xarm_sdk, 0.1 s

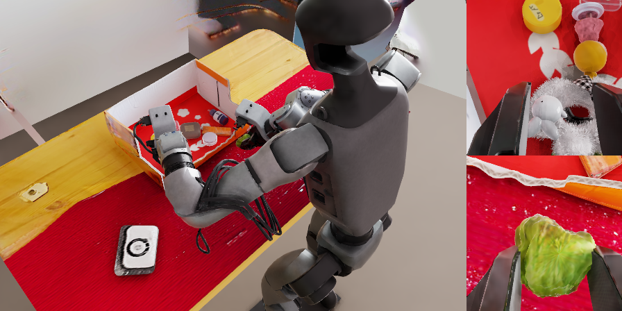R 229 34 52, 59 20 -78, 35 -94 2, 29. L 343 195 60, 63 -26 -73, -39 -92 -1, 31. Camera -285 519 860, 48 -41 -77, -66 -75 0
right.set_servo_cartesian([228.7, 33.7, 52.3, 178.4, -38.6, 21.3])
right.set_gripper_position(302)
left.set_servo_cartesian([342.8, 194.8, 60.0, -179.1, -43.1, -23.6])
left.set_gripper_position(324)

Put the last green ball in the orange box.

right.set_servo_cartesian([218.2, 29.6, 88.0, 179.4, -41.7, 22.3])
right.set_gripper_position(0)
left.set_servo_cartesian([320.9, 241.7, 98.6, -180.0, -48.9, -31.2])
